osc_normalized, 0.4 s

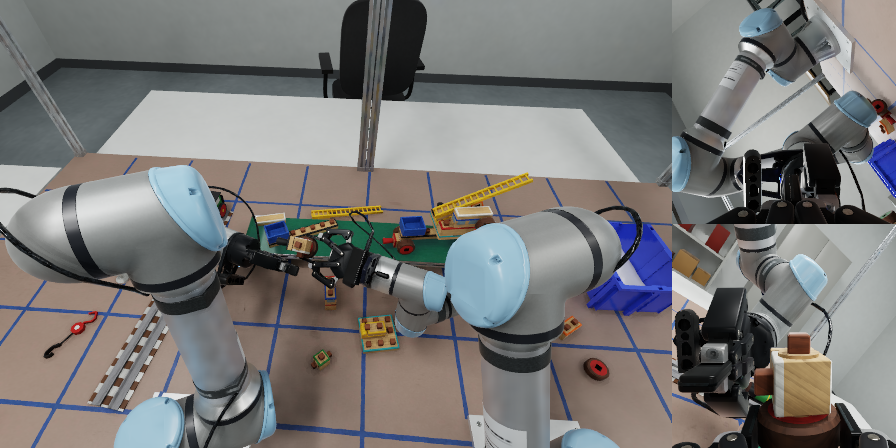R 396 148 252, 38 92 -6, 75 -27 60, 51. L 337 175 239, -38 -92 5, 53 -27 -80, 0. Camera -110 57 897, 67 3 -74, 6 -100 1

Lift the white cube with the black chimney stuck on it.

[0.000, 0.000, 0.000, 0.000, 0.000, 0.000, 0.75, -0.003, 0.000, 0.000, 0.000, 0.000, 0.000, 0.22]
